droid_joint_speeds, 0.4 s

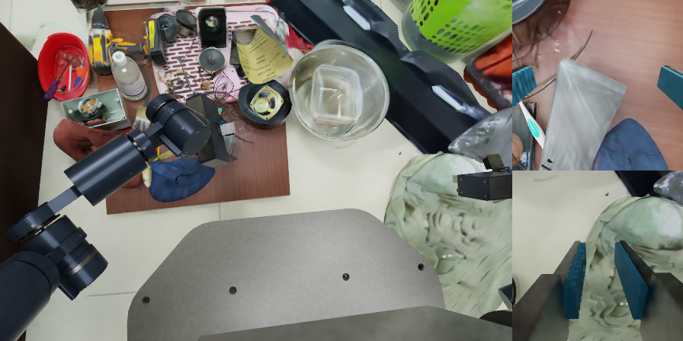R joints 107 -71 64 134 22 -125 -142, 279 -441 274, 27 -1 -96, 2 -100 1, 22. L joints -119 -97 149 -58 -36 59 33, 459 71 97, 6 -42 -90, -99 -15 0, 92. Camera 179 112 974, 21 -12 -97, -10 -99 10

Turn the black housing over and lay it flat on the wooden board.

[0.00, 0.00, 0.00, 0.00, 0.00, 0.00, 0.00, 0.76, -0.07, -0.01, 0.02, 0.16, -0.12, -0.01, 0.23, 0.00]
